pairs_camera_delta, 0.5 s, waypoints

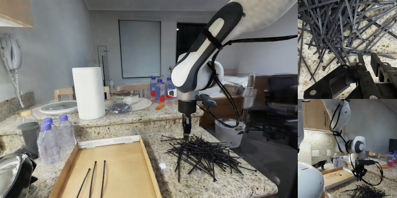R 163 164 634, 3 97 22, -17 23 -96, 19. Camera 426, -2 -97 -25

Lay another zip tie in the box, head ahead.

position x=+60 y=+9 z=+10 rotation rx=+0.9 ry=-14.7 rz=-3.3 grip=+1
